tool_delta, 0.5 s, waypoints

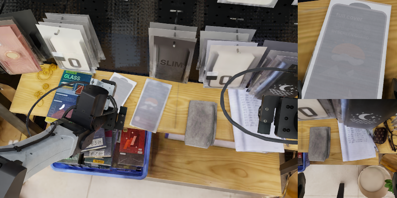R 267 501 189, 6 88 46, 99 -1 -12, 98. L -127 783 320, 16 77 62, 97 1 -26, 98. Camera 802, 0 91 40, 100 0 0

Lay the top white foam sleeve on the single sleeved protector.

R500500500 L500507500499500501500
